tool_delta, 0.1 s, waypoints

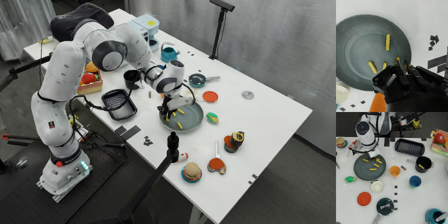R -6 1066 945, -14 99 -9, -86 -17 -47, 22. Camera 1110, 0 74 68, 100 0 0

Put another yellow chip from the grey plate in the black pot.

R503491506503499498499
